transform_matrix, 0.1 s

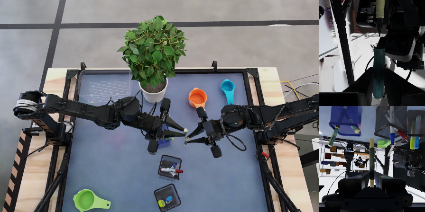R -61 -88 225, -23 89 -38, -96 -28 -6, 11. L -64 -51 321, -29 -96 1, 95 -29 7, 11. Camera -295 29 1035, 41 -1 -91, -1 -100 1
right matrix: 0.161 -0.959 -0.235 -0.061 -0.352 -0.278 0.894 -0.088 -0.922 -0.061 -0.382 0.225; gripper: 0.011
left matrix: 0.069 0.954 -0.291 -0.064 -0.028 -0.289 -0.957 -0.051 -0.997 0.075 0.007 0.321; gripper: 0.011

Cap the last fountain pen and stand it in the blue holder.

right matrix: 0.159 -0.959 -0.234 -0.061 -0.352 -0.276 0.894 -0.087 -0.922 -0.060 -0.382 0.225; gripper: 0.000
left matrix: 0.064 0.956 -0.285 -0.067 -0.025 -0.284 -0.958 -0.063 -0.998 0.068 0.006 0.324; gripper: 0.000
